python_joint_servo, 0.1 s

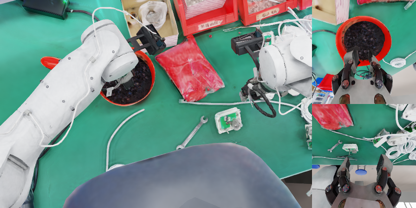R joints -36 -15 27 -120 -12 44 80, 297 -313 136, 0 -1 -100, 1 -100 1, 83. L joints 20 -84 -14 -67 33 -16 -81, 443 -8 103, 6 -5 -100, -96 -28 -4, 24. Camera 176 -13 1042, 18 -5 -98, -29 -96 0
right.servo_j([-0.631, -0.257, 0.466, -2.101, -0.208, 0.775, 1.391])
right.gripper.move(0.083)
left.servo_j([0.357, -1.472, -0.240, -1.168, 0.583, -0.280, -1.420])
left.gripper.move(0.024)

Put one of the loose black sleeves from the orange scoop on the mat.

right.servo_j([-0.623, -0.255, 0.462, -2.100, -0.199, 0.776, 1.388])
right.gripper.move(0.084)
left.servo_j([0.347, -1.510, -0.223, -1.100, 0.578, -0.332, -1.423])
